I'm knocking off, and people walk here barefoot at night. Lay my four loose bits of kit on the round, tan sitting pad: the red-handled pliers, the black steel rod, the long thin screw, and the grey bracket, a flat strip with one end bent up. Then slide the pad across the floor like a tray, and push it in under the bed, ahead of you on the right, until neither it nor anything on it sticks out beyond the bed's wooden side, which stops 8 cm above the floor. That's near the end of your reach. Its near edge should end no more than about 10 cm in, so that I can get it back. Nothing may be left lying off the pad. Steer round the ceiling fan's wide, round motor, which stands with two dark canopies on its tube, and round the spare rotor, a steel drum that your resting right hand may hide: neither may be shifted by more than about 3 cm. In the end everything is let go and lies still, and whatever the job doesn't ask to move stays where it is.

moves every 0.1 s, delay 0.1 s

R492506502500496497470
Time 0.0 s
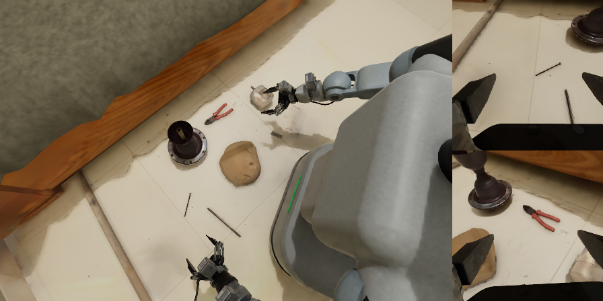C573 R534707371419558507513506599102e669613345 L470705225438556555565496576102e591622153

R485513504499493494470
R469522510500487490478
R459531512501482485495
R450533518503479484500
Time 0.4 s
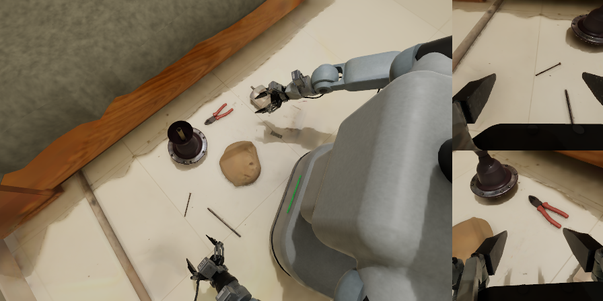C573 R527715372427568495500507600072e659618357 L470705225438556555565496576102e591622153

R447535518504478484500
R447537521507478484500
R446536521508478484500
R447533519508480485500
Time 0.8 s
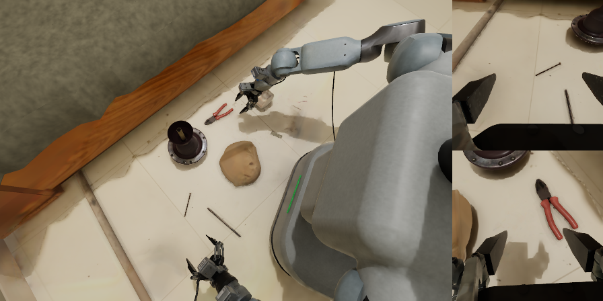C573 R506733378454586478464504593072e625630378 L470705225438556555565496576102e591622153

R449532518509481487500
R463524514507486491500
R475516511505491494500
R490509508503496496500
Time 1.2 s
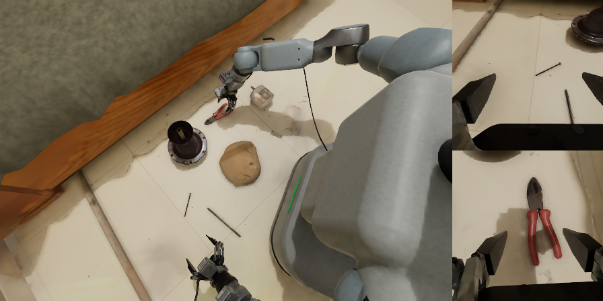C573 R490743383472594479445502584072e598637381 L470705225438556555565496576102e591622153

R497503502
hold
R502501501
R502501501
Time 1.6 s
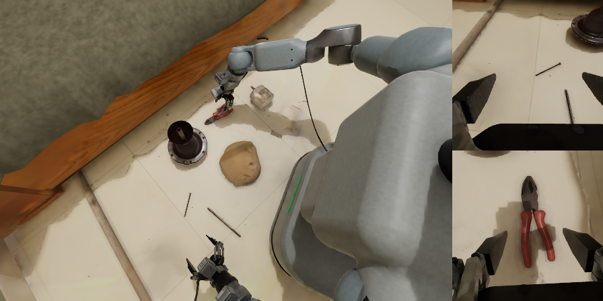C573 R489743383473594480445502583072e593637381 L470705225438556555565496576102e591622153

R502502500
R501501500
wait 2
R498513499 L505508504498500497460
R496525497 L511516508495500494460
R494535495 L520528517491501489460
R493539496 L526537523488501486470
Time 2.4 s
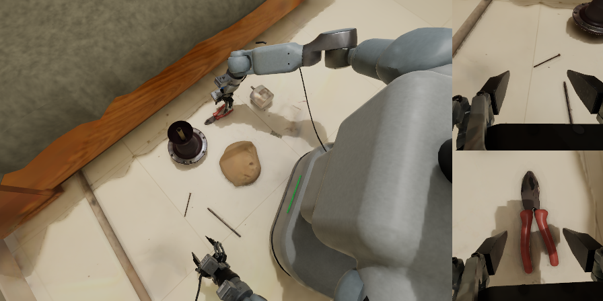C573 R488752382473594479444502583072e589640378 L476713227444567550564496577060e589625154

R495531498 L530542529487501485482
R498521500 L531543531486501484492
R498509502500500501460 L529542531487502484500
R498502502500500501460 L526539530488502485500e413513480
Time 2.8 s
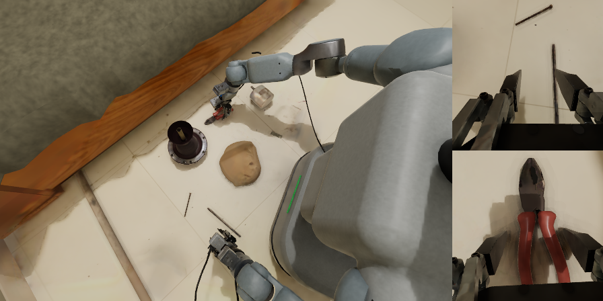C573 R487761381473594479444502583067e584643374 L488730235461585535564498577042e581632156

R498500500500500500460 L520530520491502489500e400497470
R499500500500500500460 L518526509490503492500e417496482
R499500500500500500460 L510514505494503496500
R499500500500500500460 L501503505
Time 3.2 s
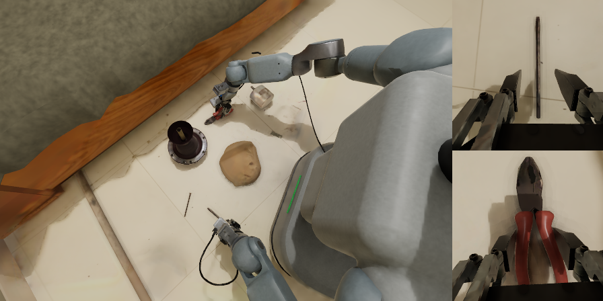C573 R487761382473594479444502583048e583644374 L496740242474594524564498577042e554634151

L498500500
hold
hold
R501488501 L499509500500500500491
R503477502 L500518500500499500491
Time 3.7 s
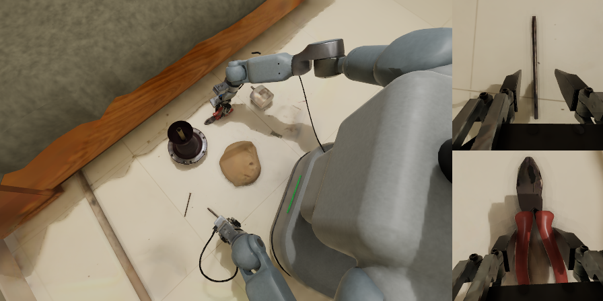C573 R487761382473594479444503583048e584643374 L496741242475594524565498576041e552635152

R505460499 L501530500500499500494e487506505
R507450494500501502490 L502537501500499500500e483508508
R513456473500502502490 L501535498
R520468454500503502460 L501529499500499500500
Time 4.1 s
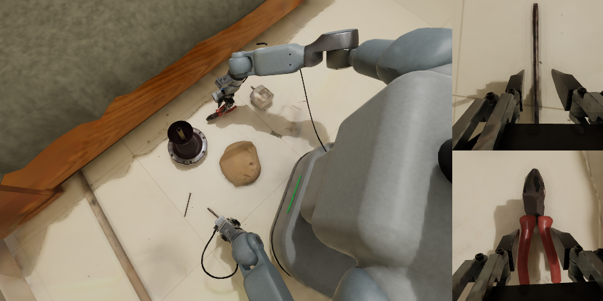C573 R490746381473594481447502585031e594639379 L496753243474594524564498577034e548638154

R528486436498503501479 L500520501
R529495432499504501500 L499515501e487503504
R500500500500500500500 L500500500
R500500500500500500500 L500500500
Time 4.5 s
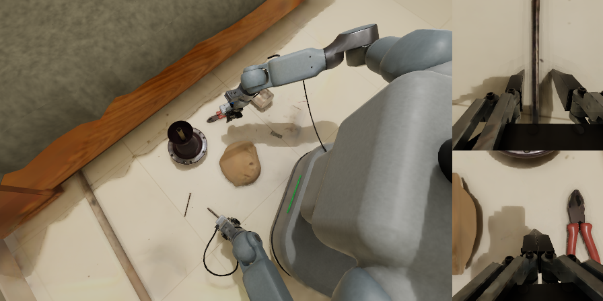C573 R499742360471593480451503587000e607636380 L496760243474594524563498578034e546640157

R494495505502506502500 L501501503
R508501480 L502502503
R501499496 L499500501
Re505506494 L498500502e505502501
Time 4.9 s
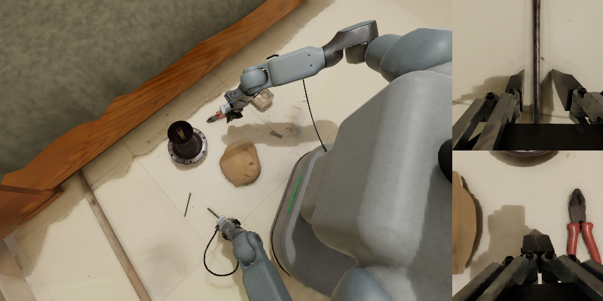C573 R498741361470594482453502588000e606635382 L497760243474594523563498578034e545640156

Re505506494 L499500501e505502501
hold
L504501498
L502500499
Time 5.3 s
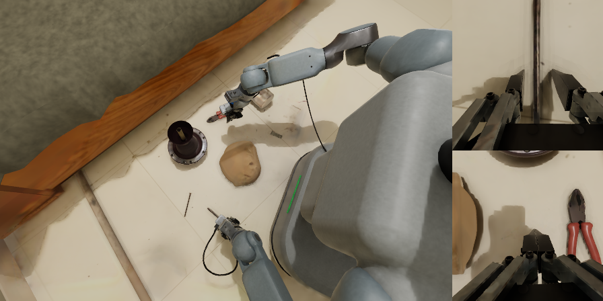C573 R498741361470593482454502589000e607636381 L496760243473593524563498578034e546641157

hold
hold
hold
hold
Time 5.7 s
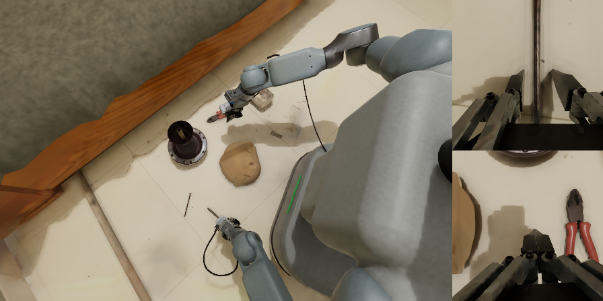C573 R498741361469594482454502589000e606636381 L496760243474594524563498578034e546640157

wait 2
R497502511500500500540 L499501501
R493504522500500500540 L497502501
R488507541501501500540 L497502501500499500466
R485509550501502499540 L496501500500499501466e488498499
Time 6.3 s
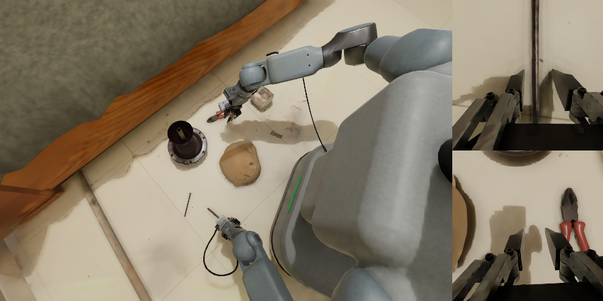C573 R496742367469593481453502588034e604636381 L497761243474594524563497578028e546641157

R486522544501502499531 L495501499500499501478e484496498
R486533533500502499519 L496500499500501501492
R493540515500501498506 L496500500500500500492
R495539507 L496500499500500500492
